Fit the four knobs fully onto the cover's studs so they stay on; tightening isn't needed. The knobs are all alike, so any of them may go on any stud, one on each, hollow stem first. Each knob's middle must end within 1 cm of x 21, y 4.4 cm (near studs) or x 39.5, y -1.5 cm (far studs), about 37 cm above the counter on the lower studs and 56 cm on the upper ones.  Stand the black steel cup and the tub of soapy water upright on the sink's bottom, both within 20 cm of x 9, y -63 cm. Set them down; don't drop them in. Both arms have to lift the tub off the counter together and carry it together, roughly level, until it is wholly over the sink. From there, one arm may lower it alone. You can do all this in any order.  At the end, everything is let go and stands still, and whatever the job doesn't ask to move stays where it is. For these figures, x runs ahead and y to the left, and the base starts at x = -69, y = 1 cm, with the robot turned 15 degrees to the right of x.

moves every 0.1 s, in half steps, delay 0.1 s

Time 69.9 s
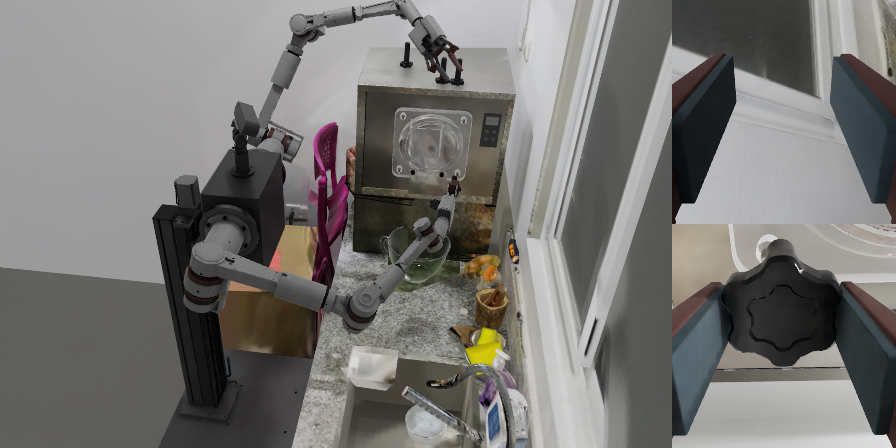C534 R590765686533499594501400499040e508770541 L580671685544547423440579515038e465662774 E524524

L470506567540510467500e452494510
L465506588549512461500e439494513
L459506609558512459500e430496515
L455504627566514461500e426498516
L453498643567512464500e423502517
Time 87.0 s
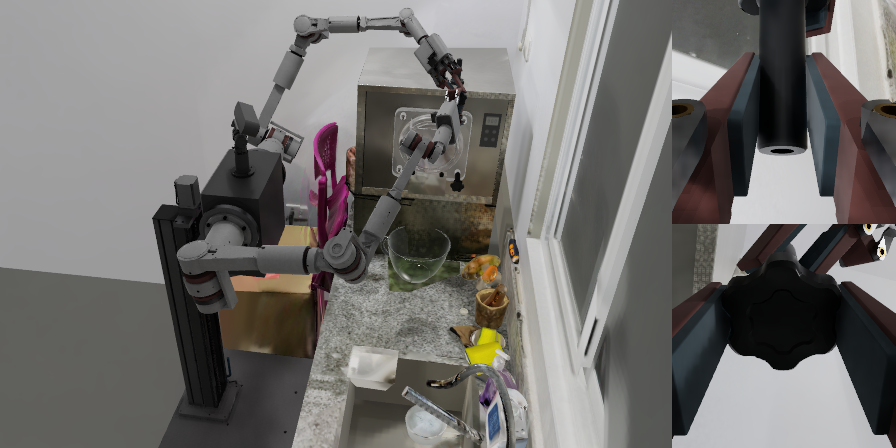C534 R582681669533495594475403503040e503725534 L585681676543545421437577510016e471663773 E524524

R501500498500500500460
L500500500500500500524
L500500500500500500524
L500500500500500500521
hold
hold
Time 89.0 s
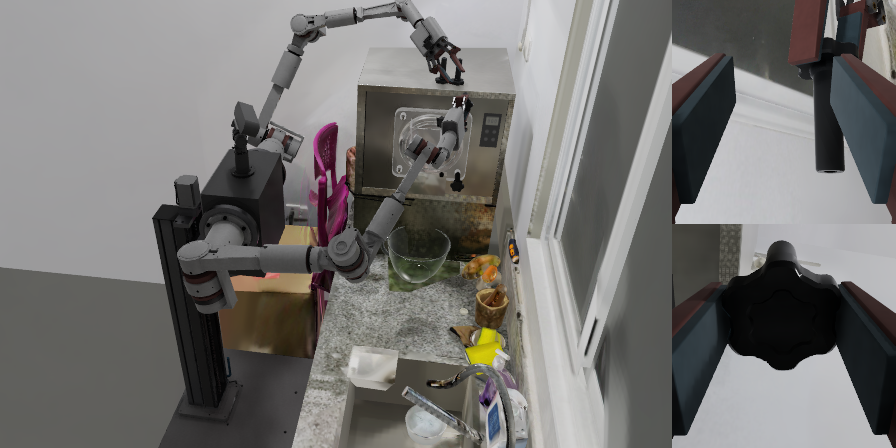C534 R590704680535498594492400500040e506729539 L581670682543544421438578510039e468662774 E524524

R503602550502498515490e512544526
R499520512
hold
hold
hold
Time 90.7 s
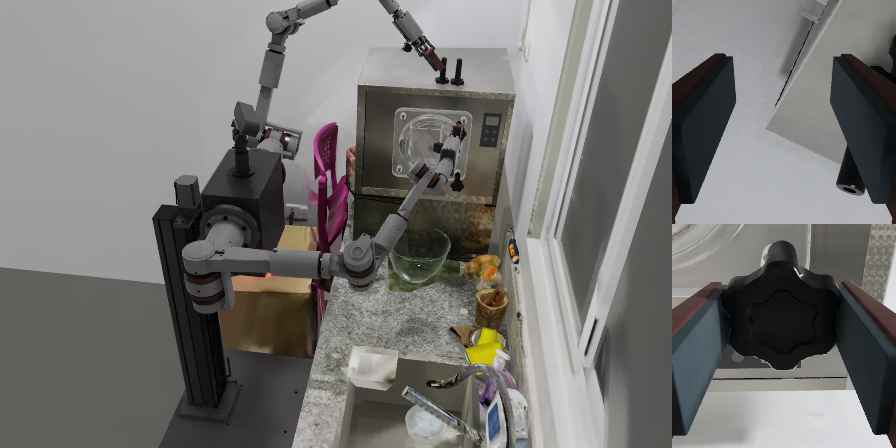C534 R589717688533499594500400499040e509739545 L574676722567573486494524597039e448656763 E524524

L479464579549504488500e465496483
L486476546528502495500e480498489
L493490517511500499500e493500496
hold
hold
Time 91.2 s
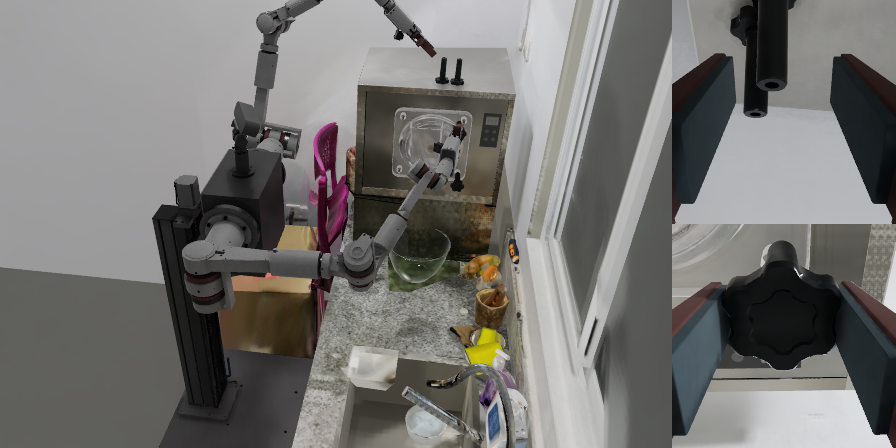C534 R589717688533499594500400499040e509739545 L571671734570571502496500600039e443656760 E524524

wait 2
R504500501
R507500504
R507500504
R505500505
R507500504
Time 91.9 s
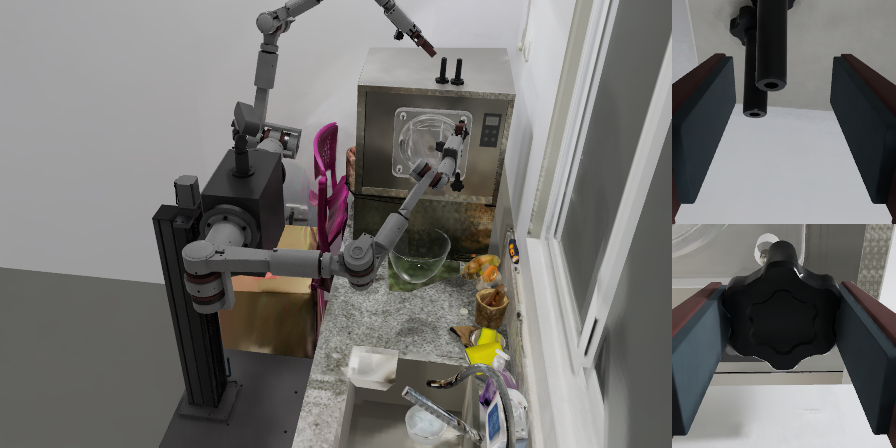C534 R591716688534499594500400499040e510739546 L571671734570571502496500600039e443656760 E524524

R505500503
R505500503
R505500503
R503500503
R504500501
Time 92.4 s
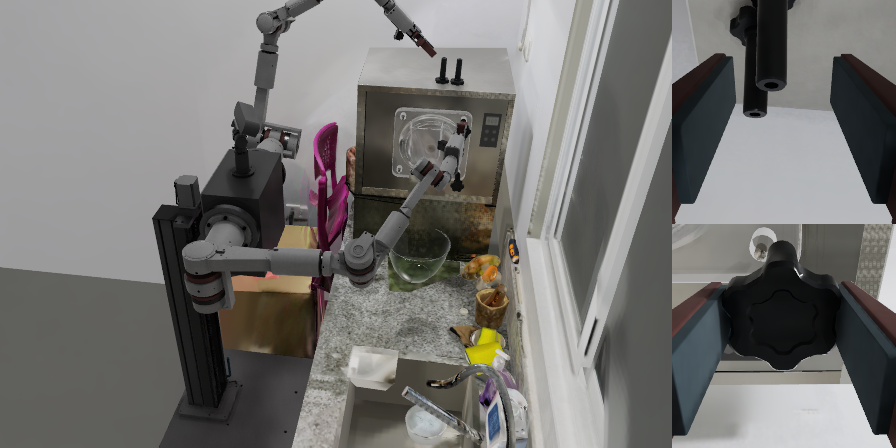C534 R592716689534499594499400499040e510740549 L571671734570571502496500600039e443656760 E524524

R503502503
R503502505
R501502504
R501504504
R503504505
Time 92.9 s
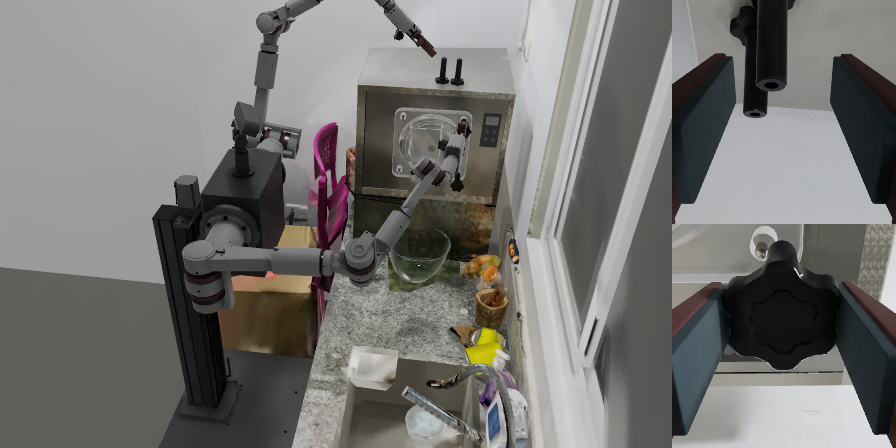C534 R593716690534499594499400499040e510740550 L571671734570571502496500600039e443656760 E524524

R503504505
hold
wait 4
R500502500
R500504500
R500506500
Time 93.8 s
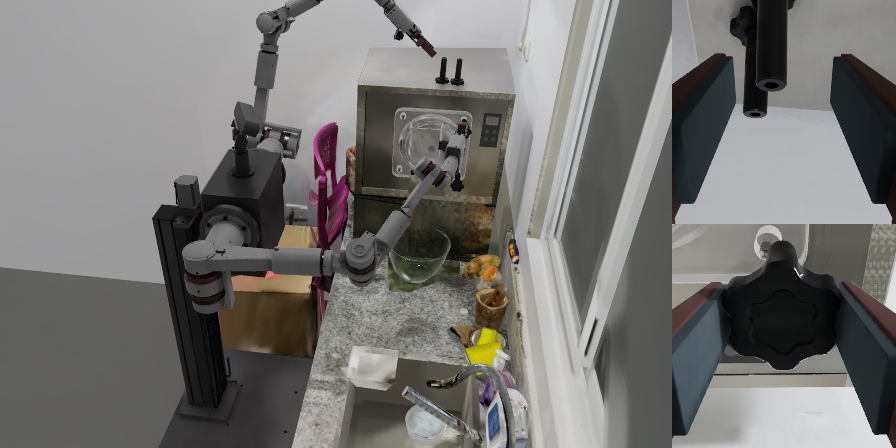C534 R593717691534499594499400499040e510741551 L571671734570571502496500600039e443656760 E524524

R500506500
R500506500
R500506500
R500506500
R500506500
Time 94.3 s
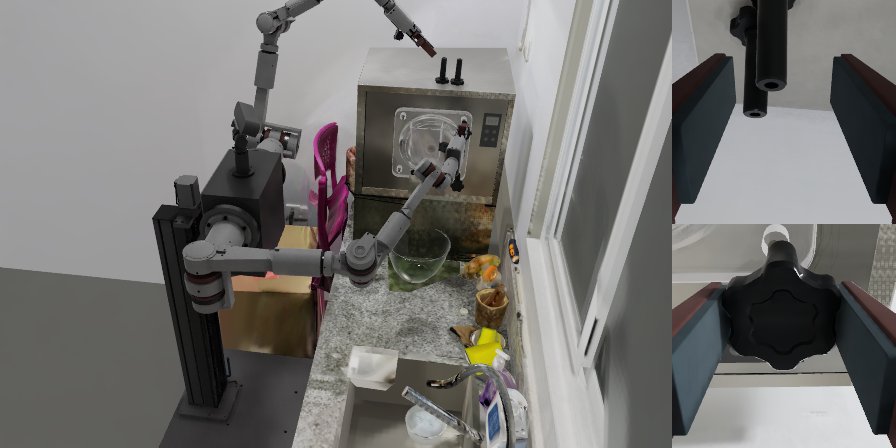C534 R593718691534499594500400499040e510741551 L571671734570571502496500600039e443656760 E524524

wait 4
R499500502
R499500504
R498500506
R498500506
R499498504
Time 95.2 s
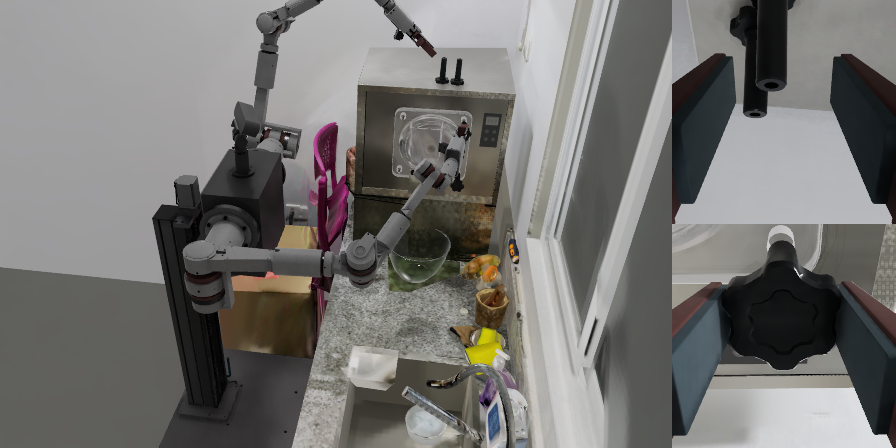C534 R593719691534499594499400499040e510742551 L571671734570571502496500600039e443656760 E524524

R501500504
R503500505
R501500504
R501500504
R501500504
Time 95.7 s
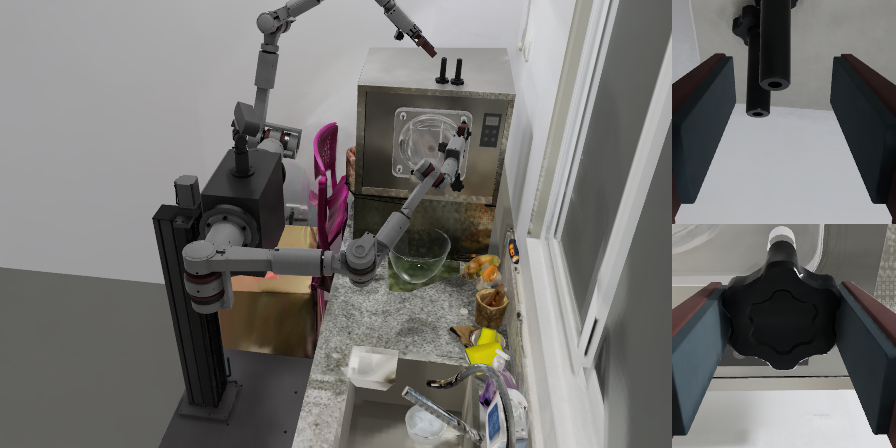C534 R594719692534499594500400499040e510742552 L571671734570571502497500600039e443656759 E524524

hold
R501500504
R500500506
R498500506
R501500504
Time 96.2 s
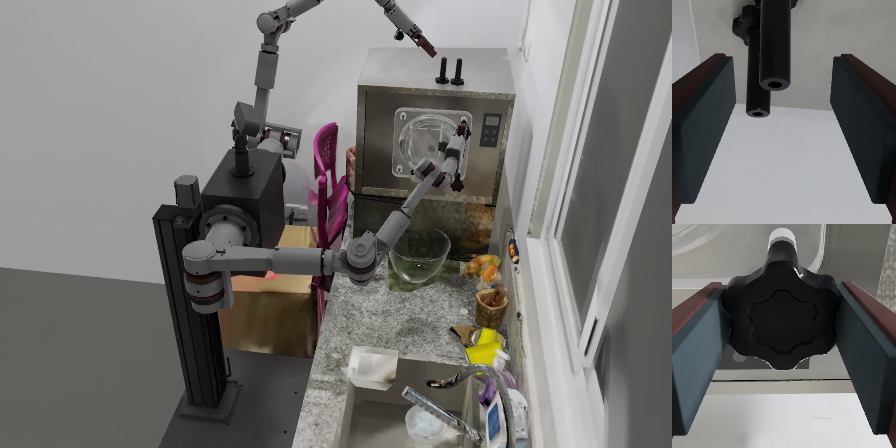C534 R594719693534499594500400499040e510742553 L571671734570571502497500600039e443656759 E524524

R501500504
R500500506
R500500506
R500500506
R500500506
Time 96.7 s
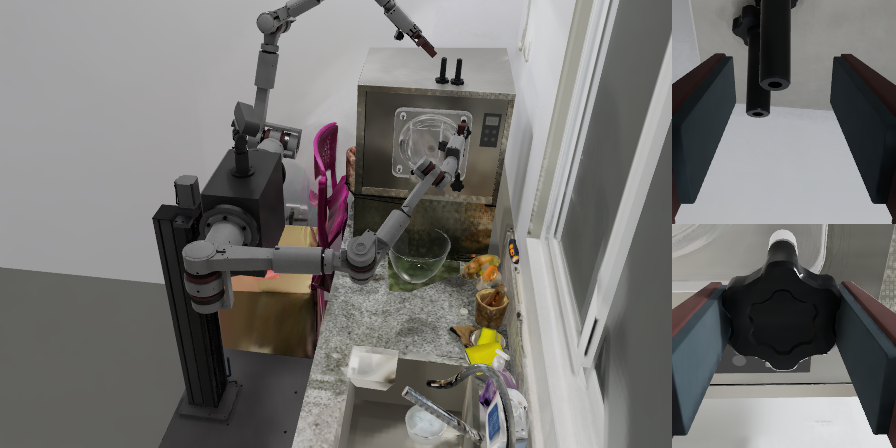C534 R594719695534499594500400499040e510742555 L571671734570571502497500600039e443656759 E524524

R500500506
R500500506
R500500506
R501500504
R498500506
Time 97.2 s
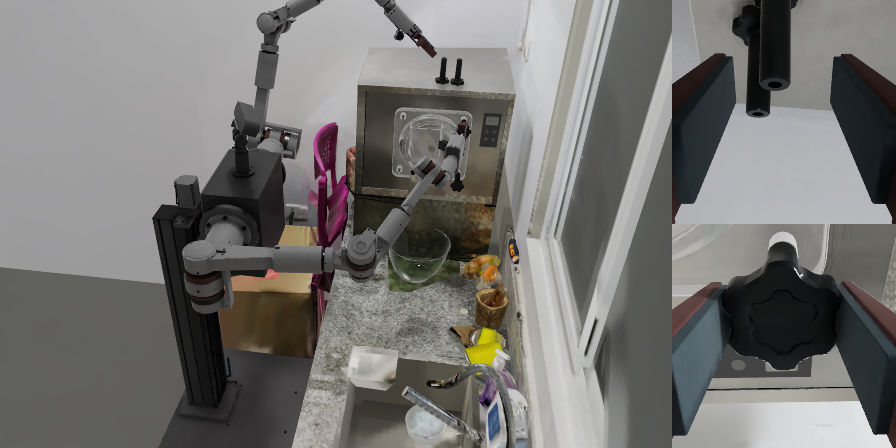C534 R594719696534499594500400499040e510742556 L571671734570571502497500600039e443656759 E524524

R500500506
R500500506
R500500506
R498500506
R500500500
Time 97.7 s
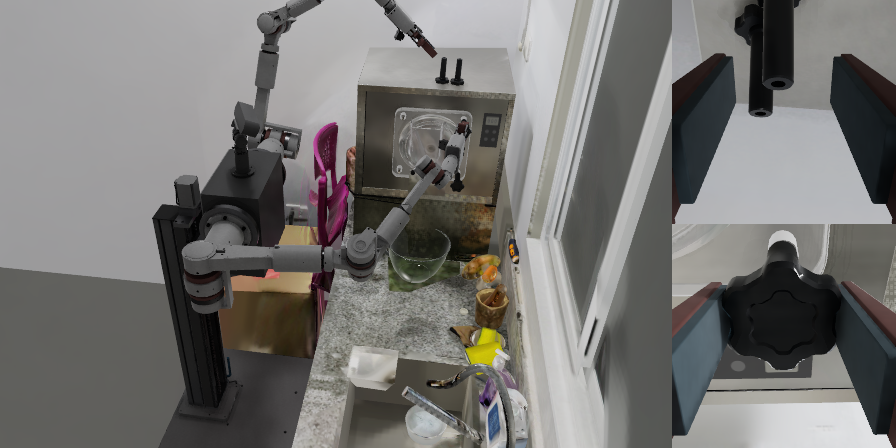C534 R595719696534499594500400499040e510742557 L572671733570571502497500600039e443656759 E524524

R500500500
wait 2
R499502502500500500514 L509508498
L517518498
L519522499
R499502502500500500492 L515520500
R501504504 L515520500
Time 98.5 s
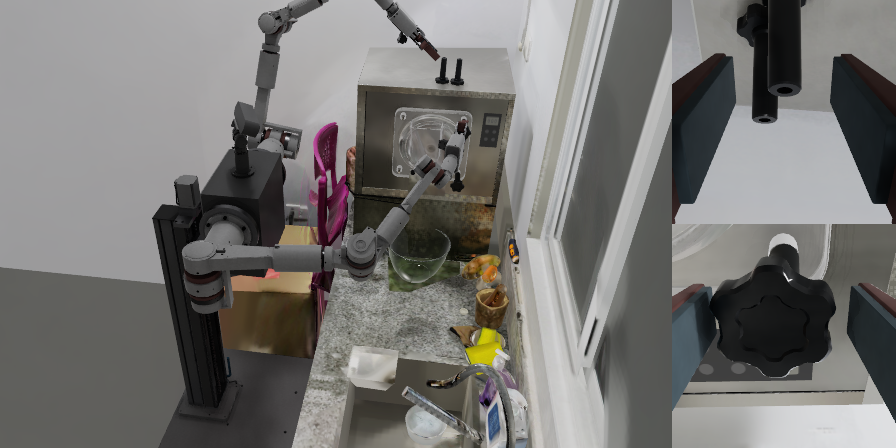C534 R594719697534499594500400499049e510742557 L574674732571571502497500600039e444656760 E524524

R501504504 L518520501
R501502504500500500507 L518522501
R499502502500500500507 L515518500
R499502496500500500526 L516518500
R499502487500500500523 L518520501
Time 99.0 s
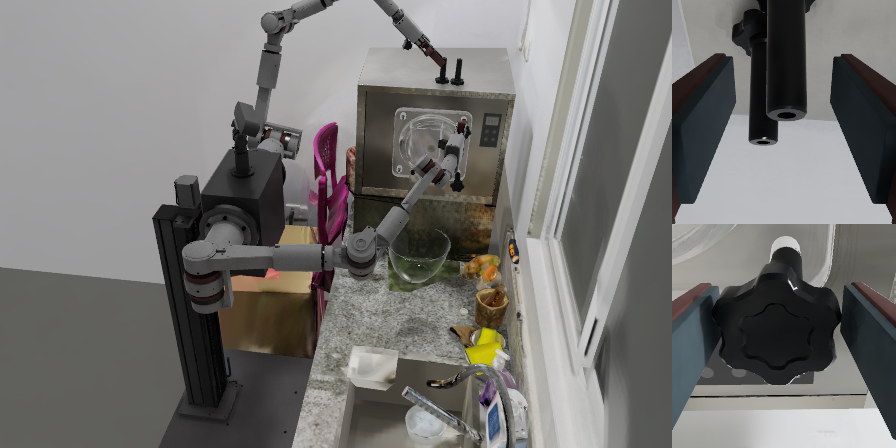C534 R594720698534499594500400499054e510742558 L579679732571571502497500600039e447656760 E524524

R497500487500500500515 L518522501
R499500487 L516518502
R500500494500500500508 L508510500500500500461
R501500498500500500508 L502504501500500500461
R500500500500500500506 L500502500500500500473
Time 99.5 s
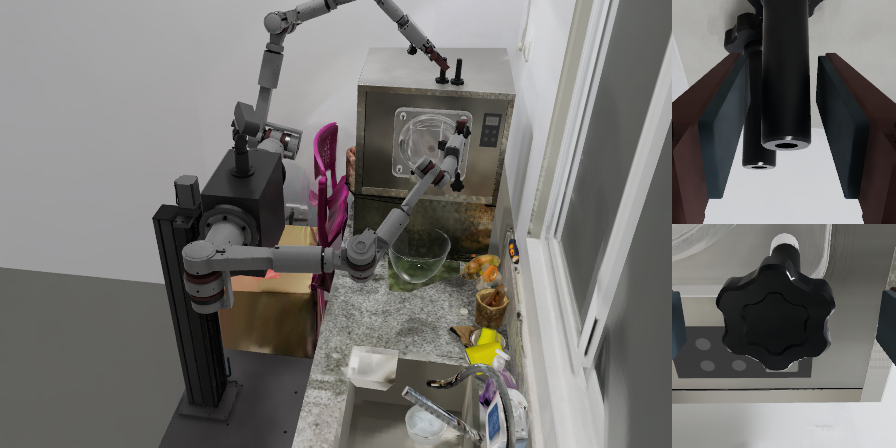C534 R594720696534499594499400499073e510742555 L582682733571571502497500600022e448656760 E524524

L500500500500500500485
L500500500500500500484
L500500500500500500485
hold
R497486481 L498474501
R494472461 L493448502
R493450438 L483420502
R490430427 L472402503
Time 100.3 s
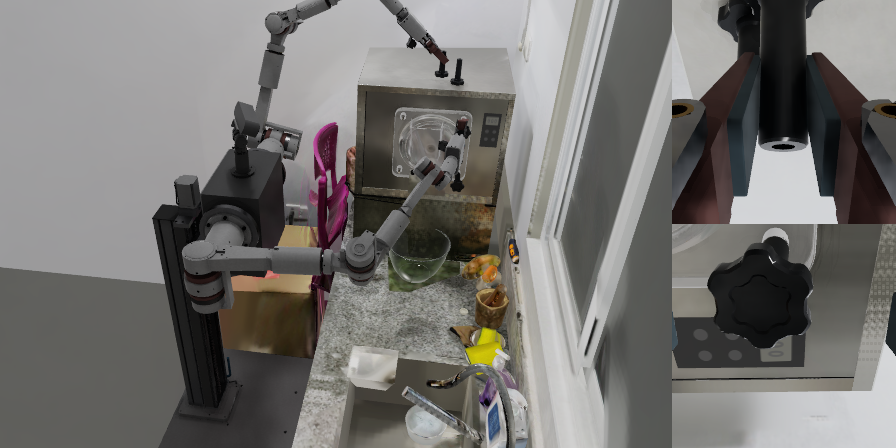C534 R593715689534499594500400499077e509739550 L580673734570571502496500600016e450656758 E524524

R492416428 L467394491
R493410434 L464394478
R495444464 L482440483
R501482488 L500486494
hold
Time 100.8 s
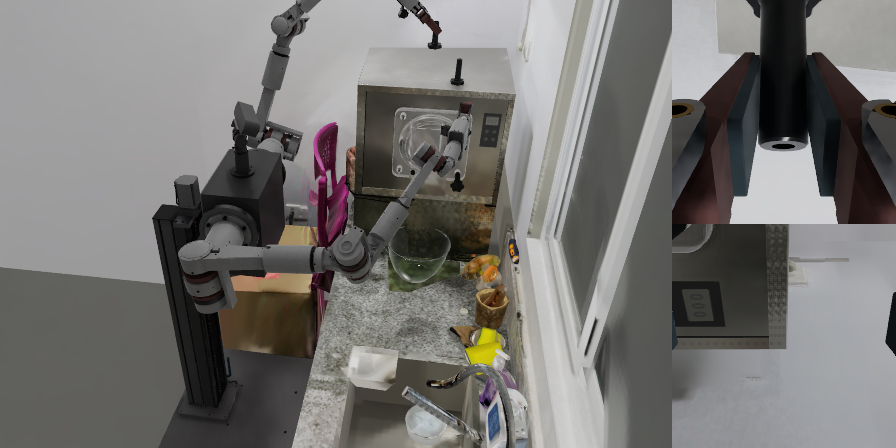C534 R591698676534498594499400499077e506730541 L573654731571571502497500600016e455655751 E524524

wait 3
B496500501
B491500501
B487500501
B483500501
B482500502
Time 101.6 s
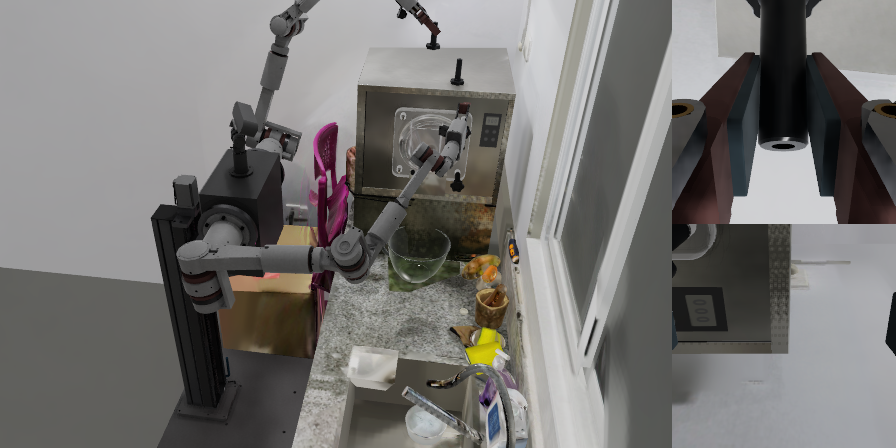C534 R589698676534499594499400499077e504730541 L571654731571571502497500600016e453655751 E524524

B481500502
B481501502
B481501502
B481501501
B481500501
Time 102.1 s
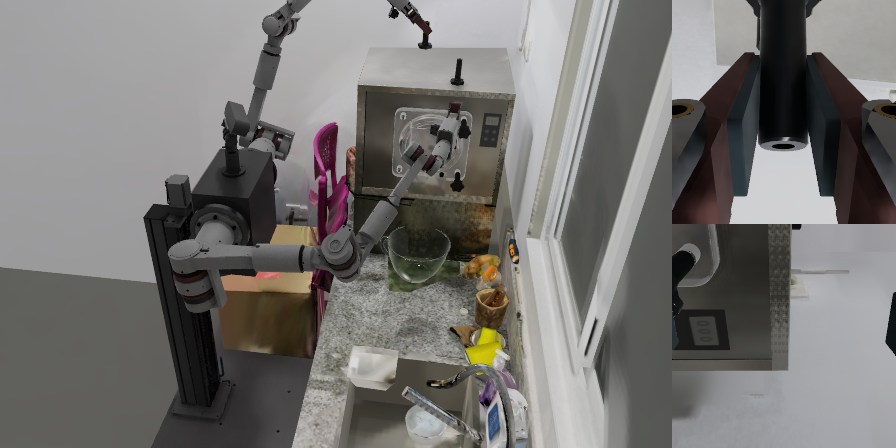C534 R583698678534499594499400499077e500730542 L566654733571571502497500600016e447655752 E524524

B481500502
B481500502
B486501501
B491501501
B495501500
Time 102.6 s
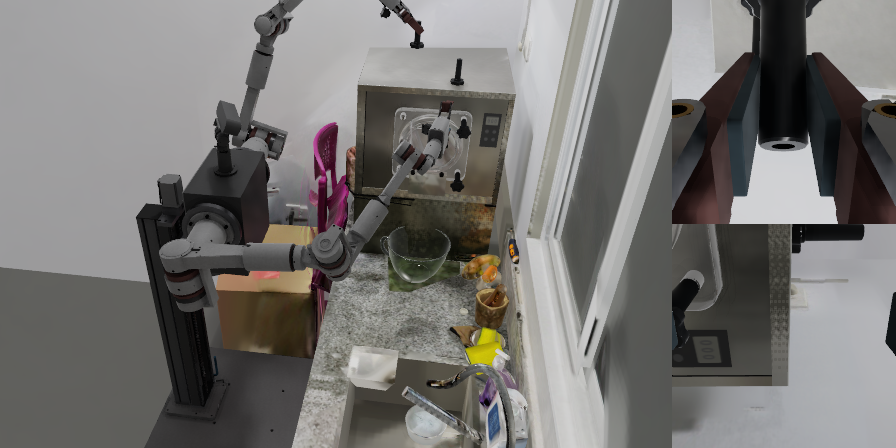C534 R578698679534499594499400499077e495730543 L560654734571571502496500600016e442655753 E524524

hold
hold
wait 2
R496500499e499502496
R487500494e498502485
R473500486498500501500e495502472
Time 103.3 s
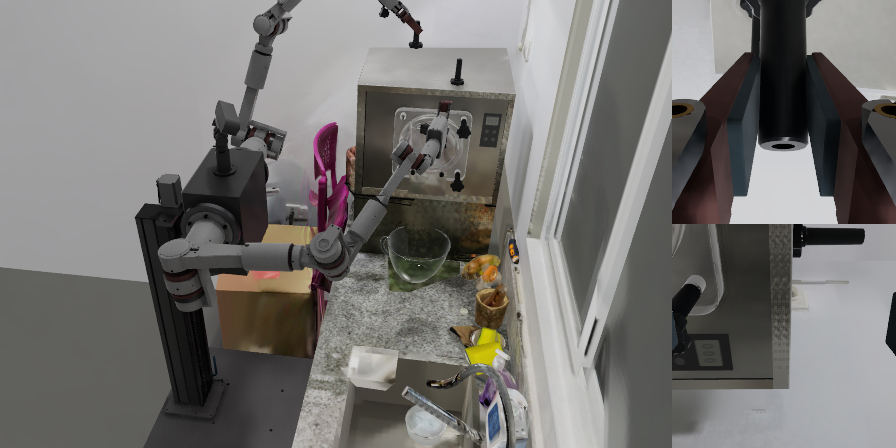C534 R575698680533499594499400499077e493730541 L559654734571571502496500600016e441655753 E524524

R460498479e492504461
R449494474498502501500e489504449
R440494469e487506442
R428494468498502499500e483506440
R420496466e480506437
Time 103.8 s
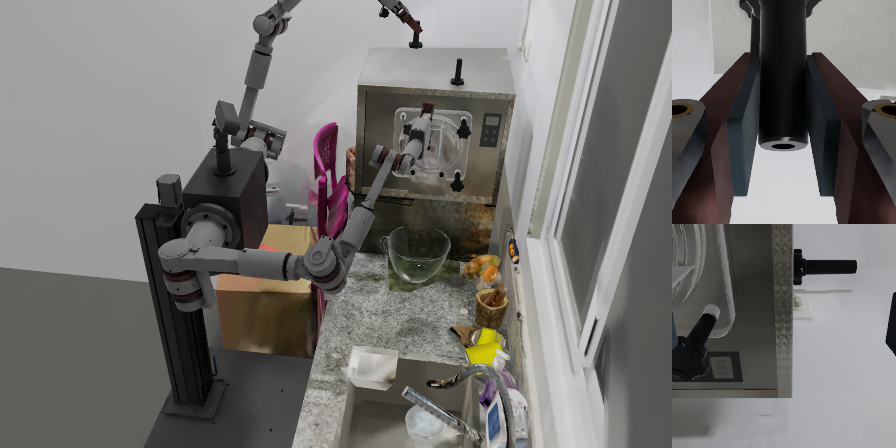C534 R563697674534501594501400501077e491731531 L559654734571571502496500600016e441655753 E524524

R414496466e476506435
R412498466e475508439
R413500468501500496500e474508443
R418500474e476506450
R429502479502500499500e480504459
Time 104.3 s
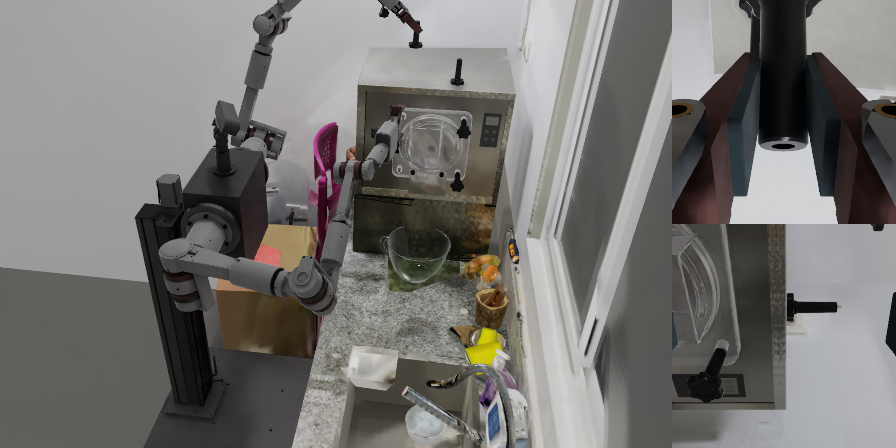C534 R538696666534500594500400500077e485733516 L559654734571571502496500600016e441655753 E524524

R446502485e484504469
R467502491e490502483
R487502494e496502493
R499502498
hold
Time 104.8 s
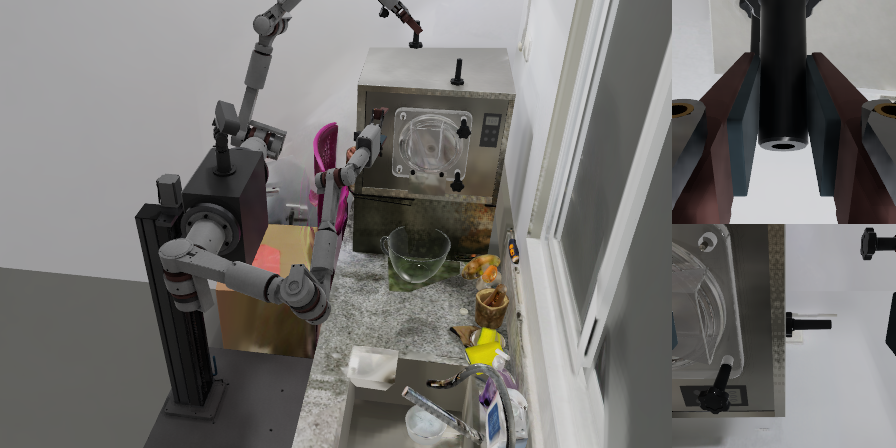C534 R530696664534499594500400499077e482733511 L559654734571571502496500600016e441655754 E524524

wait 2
L501504496496500499490e497500503
L504518485487500501490e492500512
L506536469474498503490e491502527
L507554452461498506490e487504540
L500566438449500511490e480506551
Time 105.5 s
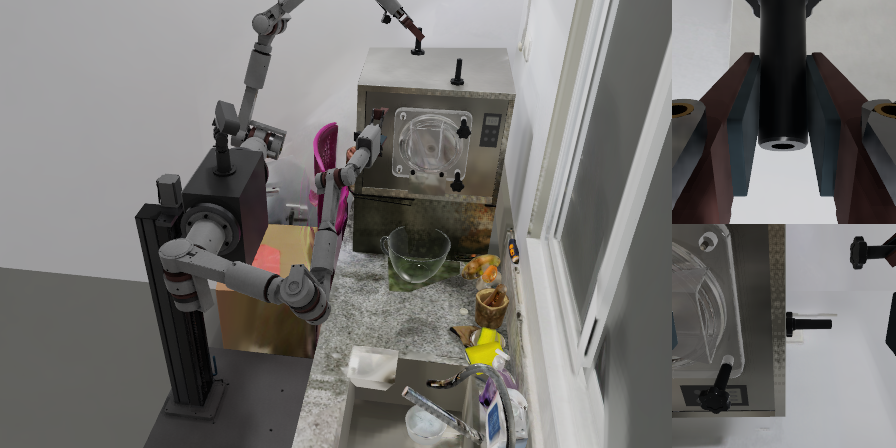C534 R530696663534499594500400499077e482734511 L561660730570571493495514599016e439656758 E524524

L489572427440496515490e478510558
L477572417432492521490e474512565
L461570409429492526490e473516567
L450562410427488532490e471520569
L441554413426486538490e473522567
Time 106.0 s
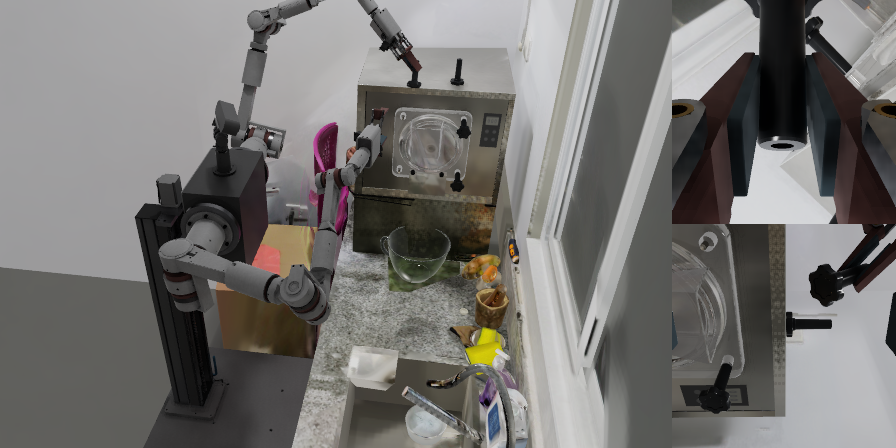C534 R530696663534499594500400499077e482734511 L554679705557565450478571567016e433659775 E524524

L437544421429486541490e475524564
L435536433437486541490e476524558
L438528444446488539490e480524551
L446522456457490536490e485520541
L460516471469492529490e490516530
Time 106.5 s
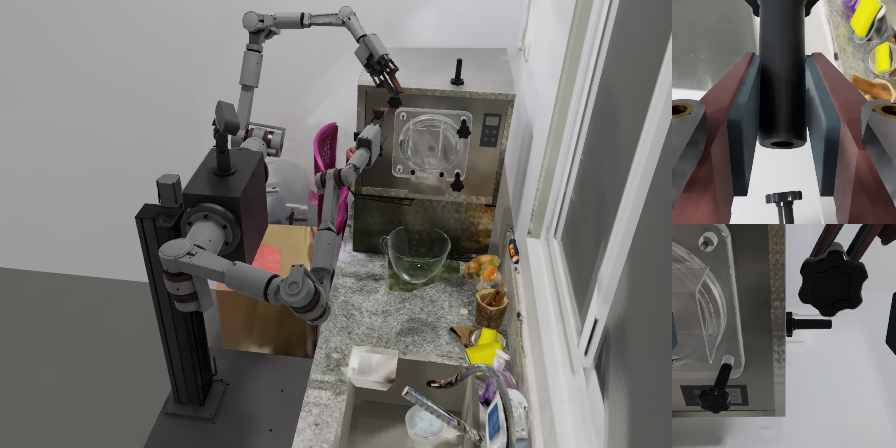C534 R530696663534499594500400499077e482734511 L539688687544548424443580518016e427664788 E524524

L478510484481494516490e493510519
L491504494493498504490e496504507
hold
hold
hold
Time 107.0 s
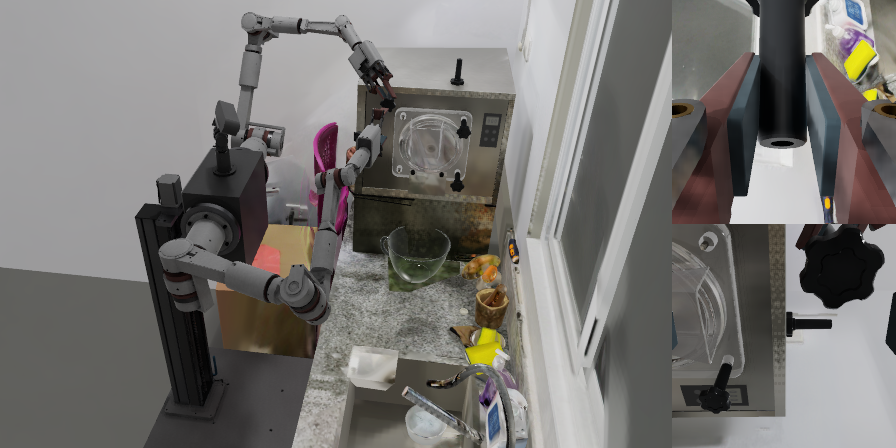C534 R530696663534499594500400499077e482733511 L536689685543545421437577510016e426666792 E524524

hold
R500492508501498504489
R502484515503498511489
R503478519503500511492
R502478523501500511500
R503478521503498513500
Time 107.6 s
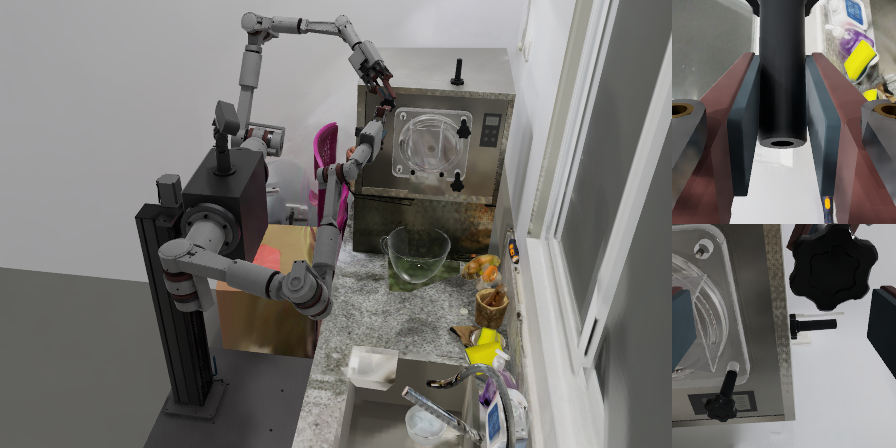C534 R531694666534501594508400498066e483732514 L536689685543545421437577510016e426666792 E524524

R501480519503498513500
R503482519500500506500
R506484522
R503492513
R499498504
